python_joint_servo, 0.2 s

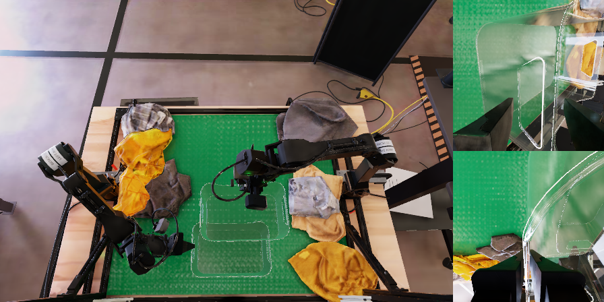R joints 5 101 94 -57 -3 6, -44 -34 202, -8 44 -90, -100 -2 9, 2. L joints -50 91 41 2 -39 -124, -209 143 100, 1 -83 -56, -1 -56 83, 39. Camera -301 32 1037, 42 -2 -91, -1 -100 1
right.servo_j([0.082, 1.763, 1.638, -0.994, -0.047, 0.101])
right.gripper.move(0.002)
left.servo_j([-0.869, 1.581, 0.717, 0.036, -0.678, -2.159])
left.gripper.move(0.039)

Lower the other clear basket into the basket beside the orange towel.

right.servo_j([0.197, 1.834, 1.718, -0.992, -0.006, 0.213])
right.gripper.move(0.000)
left.servo_j([-0.911, 1.623, 0.602, 0.317, -0.781, -2.098])
left.gripper.move(0.040)
